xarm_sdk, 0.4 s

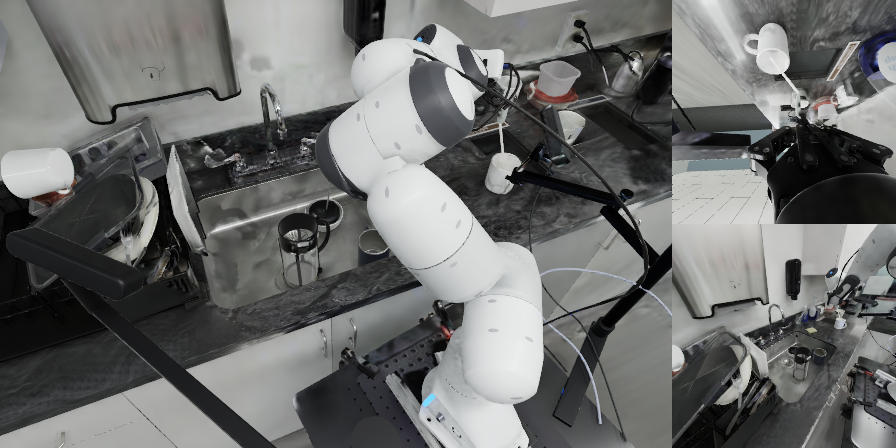R 460 -453 251, -15 -78 -61, 98 -21 4, 4. Camera -167 375 863, 58 -32 -75, -48 -88 0
arm.set_servo_cartesian([459.9, -453.1, 250.6, 176.7, 52.5, 75.0])
arm.set_gripper_position(35)

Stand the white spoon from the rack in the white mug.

arm.set_servo_cartesian([448.1, -456.7, 204.1, 175.9, 53.3, 75.3])
arm.set_gripper_position(0)
